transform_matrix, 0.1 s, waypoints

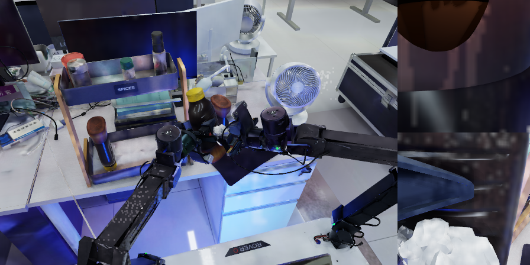R 267 31 307, 68 65 -32, 69 -72 0, 44. L 310 72 329, 69 -73 0, 68 64 -36, 56. Camera -286 236 867, 71 -17 -69, -24 -97 0
right matrix: 0.235 0.691 0.684 0.267 0.222 -0.723 0.654 0.031 0.946 -0.002 -0.323 0.307; gripper: 0.044
left matrix: -0.261 0.678 0.687 0.310 -0.242 0.643 -0.726 0.072 -0.934 -0.356 -0.004 0.329; gripper: 0.056

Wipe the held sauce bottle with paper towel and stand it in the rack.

right matrix: 0.251 0.684 0.685 0.263 0.239 -0.730 0.640 0.025 0.938 0.003 -0.346 0.285; gripper: 0.000
left matrix: -0.260 0.676 0.690 0.311 -0.238 0.647 -0.724 0.072 -0.936 -0.352 -0.007 0.327; gripper: 0.016
